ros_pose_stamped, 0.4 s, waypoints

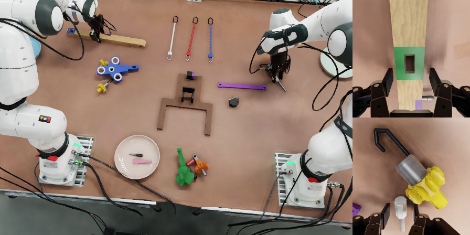R 457 -452 14, -37 -26 -89, 55 -83 1, 42. L 641 491 15, 1 0 -100, 99 -11 1, 60. Camera -283 21 1153, 39 2 -92, 8 -100 1
right_pose: {position: {x: 0.4569, y: -0.4515, z: 0.0138}, orientation: {x: 0.932, y: 0.279, z: -0.218, w: 0.073}}
right_gripper: {position: 0.0416}
left_pose: {position: {x: 0.6411, y: 0.4911, z: 0.0145}, orientation: {x: 0.746, y: 0.665, z: 0.003, w: 0.005}}
left_gripper: {position: 0.0605}

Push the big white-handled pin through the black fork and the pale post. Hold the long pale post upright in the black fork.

right_pose: {position: {x: 0.4568, y: -0.4514, z: 0.0151}, orientation: {x: 0.933, y: 0.279, z: -0.217, w: 0.072}}
right_gripper: {position: 0.0000}
left_pose: {position: {x: 0.6397, y: 0.4915, z: 0.0163}, orientation: {x: 0.747, y: 0.665, z: 0.001, w: 0.000}}
left_gripper: {position: 0.0163}
